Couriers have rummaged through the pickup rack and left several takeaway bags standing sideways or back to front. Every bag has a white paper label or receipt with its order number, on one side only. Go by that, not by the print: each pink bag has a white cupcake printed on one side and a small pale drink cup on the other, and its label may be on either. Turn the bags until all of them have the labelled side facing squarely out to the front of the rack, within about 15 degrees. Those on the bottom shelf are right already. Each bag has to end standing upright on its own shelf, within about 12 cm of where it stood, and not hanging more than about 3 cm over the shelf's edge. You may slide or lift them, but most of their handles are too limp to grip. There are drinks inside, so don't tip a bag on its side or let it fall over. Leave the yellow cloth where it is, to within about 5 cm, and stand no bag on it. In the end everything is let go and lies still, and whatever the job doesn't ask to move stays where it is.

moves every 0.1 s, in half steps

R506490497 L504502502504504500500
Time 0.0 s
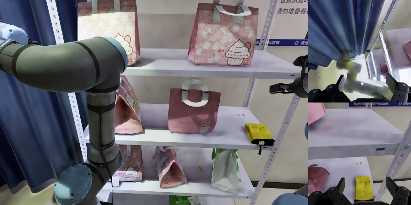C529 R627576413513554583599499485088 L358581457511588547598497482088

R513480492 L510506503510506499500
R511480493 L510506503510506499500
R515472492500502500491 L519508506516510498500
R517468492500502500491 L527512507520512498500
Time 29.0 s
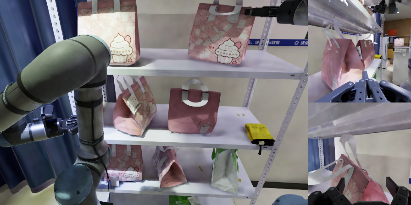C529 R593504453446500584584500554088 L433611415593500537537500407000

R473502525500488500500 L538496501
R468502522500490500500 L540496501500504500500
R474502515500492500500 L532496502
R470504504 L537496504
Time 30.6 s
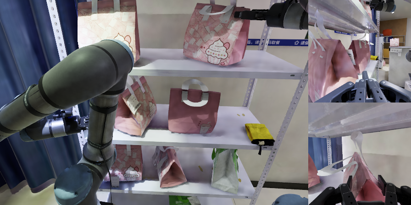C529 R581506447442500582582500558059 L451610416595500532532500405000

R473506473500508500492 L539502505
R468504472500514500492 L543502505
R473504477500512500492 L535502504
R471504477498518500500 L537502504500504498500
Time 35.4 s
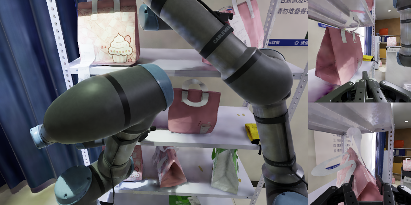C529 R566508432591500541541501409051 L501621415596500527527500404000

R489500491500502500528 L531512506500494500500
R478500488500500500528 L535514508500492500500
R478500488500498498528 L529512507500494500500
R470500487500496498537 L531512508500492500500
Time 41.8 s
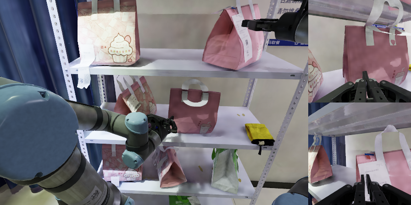C529 R576513418447499585585500553008 L521619433552500585585500448000

R509534473500488500500
R507532475500488500492
R507530475500488500492
R505528477498490500492
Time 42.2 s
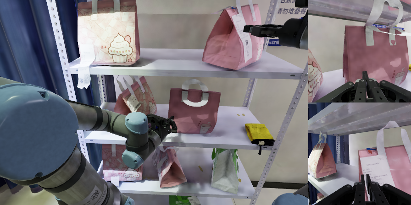C529 R577516416443499582582500557008 L521619433552500585585500448000

R505528477498490500492
R506526479498492500500
R506524479500492500500
R506522481500492500500
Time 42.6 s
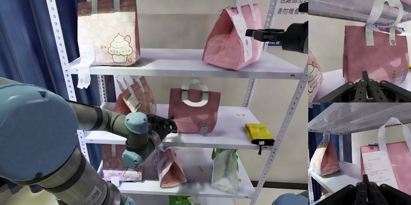C529 R577520413440500580580501560000 L521619433552500585585500448000

R504520483500494500500
R504518485
R504516485500494500500
R503516488
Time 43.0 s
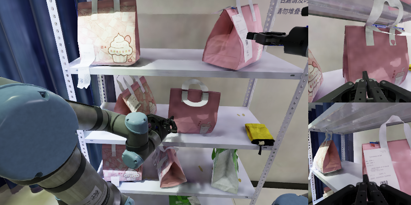C529 R578522411438500578578501562000 L521619433552500585585500448000

R503514488
R503514490
R503512492500496500500
R503510492
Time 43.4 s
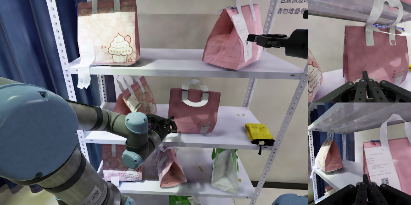C529 R578523410437499577577500563000 L521619433552500585585500448000

R501510494
R501510494
R501510494
R501508494500498498500
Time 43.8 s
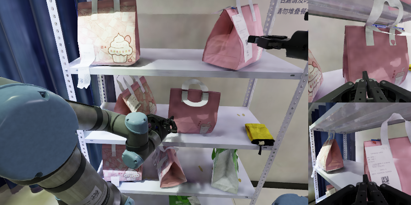C529 R578524409436500577577500564000 L521619433552500585585500448000

R501508494
R501508494500496500500
R501510494
R502510496
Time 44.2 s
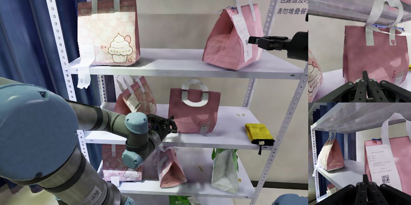C529 R579524408435499576576500565000 L521619433552500585585500448000

R502510496
R502508496
R502508496
R502506496
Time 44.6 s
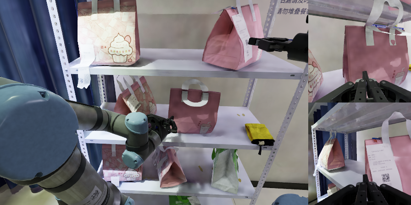C529 R579525408435499576576500565000 L521619433552500585585500448000

R500504498
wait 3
R507504509 L505500509
R512506519 L510500519500498500500
R519506528 L517500528
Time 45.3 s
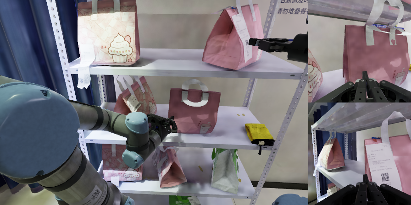C529 R579526408435499576576500565000 L522619434552500585585500448000

R517506526500502500500 L517500526
R517504524 L518500530
R515502522 L518500534
R515502520 L519500538
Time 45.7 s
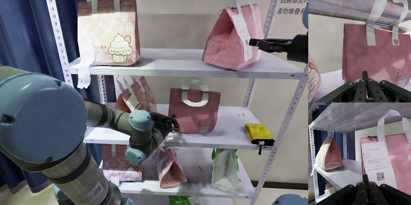C529 R581527411435500576576500565000 L524619438552500586586500448000

R515502520500502500500 L519500542
R510502515 L516500536
R505502522 L511500539
R498502531 L505498540
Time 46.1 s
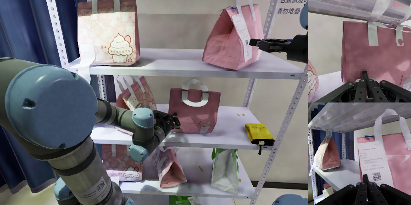C529 R582527414436500577577500564000 L526619442552500586586500448000

R492502537500502500500 L499498544
R489502544 L496498547
R490502537 L497500539
R493500527 L495500541
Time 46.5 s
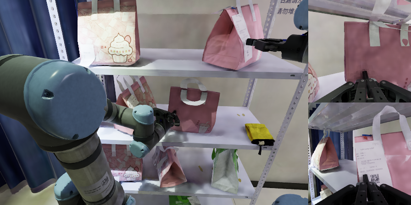C529 R581527418436500577577500564000 L526619447552500586586500448000

R496500517 L495500541
R499498508 L493500545
R498498504 L494498547
L495498539
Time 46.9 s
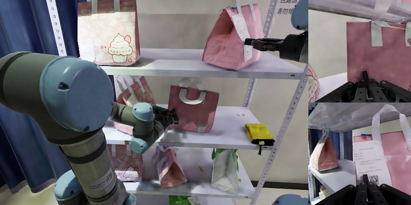C529 R581527420436500577577500564000 L525619451552500586586500448000

R491498507 L495498541
R480500515 L495500541
R472500519 L497500545
R465500524 L498500549
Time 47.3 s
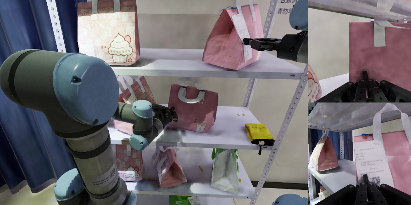C529 R579527421436500577577500564000 L524619457552500586586500448000

R470500522 L499500538
R468500520 L492500519
R466498520 L486500498
R462498521 L481500480
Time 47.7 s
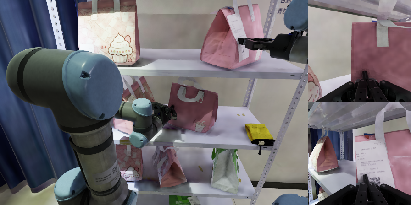C529 R575528423436500577577501564000 L524619460552500586586500448000

R468498518 L483500478
R470498518 L481500472
R472498515 L478502468
R474498517 L476502465
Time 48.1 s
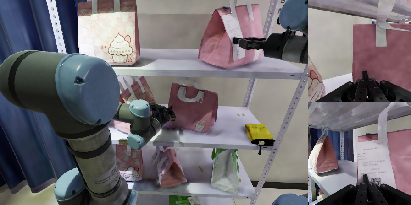C529 R572527425436500577577501564000 L521619457552500586586500448000

R472500517 L475502461
R472500517 L473502459
R472500517 L473502457
R478498515 L478502464
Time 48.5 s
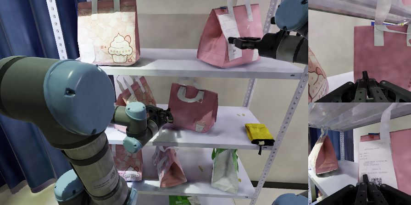C529 R568528427436500577577501564000 L518619452552500586586500448000

R480498517 L476502467500496500500
R480498519 L474502467500490500500
R480498521 L470500465500486500500
R479500523 L467500464500484500500
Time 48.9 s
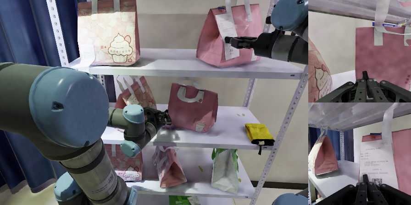C529 R566527430436500577577501564000 L515619448549500587587500451000

R479500525 L465500464500482500500
R477500525 L465502464500482500500
R482498520 L470502469500484500500
R483498522 L470502469500484500500
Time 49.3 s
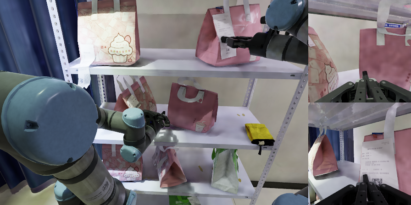C529 R563528432436500577577501564000 L511619444543500590590500457000

R483498522 L470502469500484500500
R483498524 L468502468500482500500
R483498526 L466502466500482500500
R481498528 L463502464500482500500
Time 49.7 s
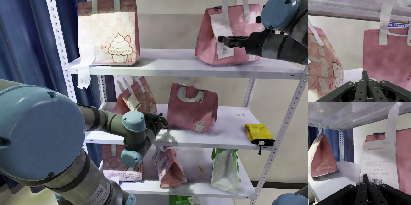C529 R561527435436500577577501564000 L508619441536500593593500464000

R481500528 L463502464498482502500
R485500524 L470502469498484502500
R487500524 L470502469498484502500
R488498522500502500500 L468502470500484500500
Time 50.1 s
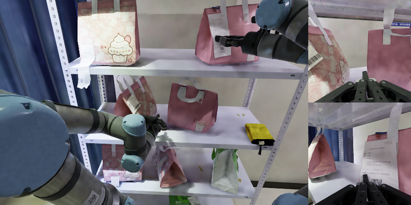C529 R559528438436500577577501564000 L504619437529500596596500471000

R489498524 L466502468500484500500
R487498524 L464502466500484500500
R487498526 L463502464500482500500
R487498526 L463502464500482500500
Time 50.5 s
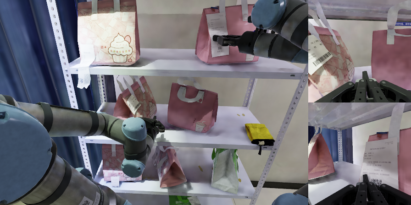C529 R558527441437500578578501563000 L500619433523500597597500477000

R487500526 L463502464500482500500
R490500521 L468502470500484500500
R490500521 L470502471500486500500
R492498521 L471502473500486500500
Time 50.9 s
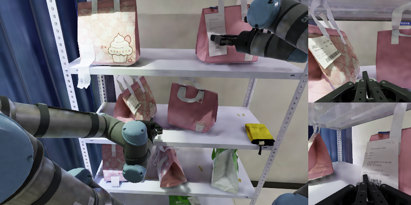C529 R556528444437500578578501563000 L496619429516500599599500484000

R492498519 L473502473500486500500
R494498519 L473502475500488500500
R494498517 L475502477500488500500
R494500517 L477500479500490500500
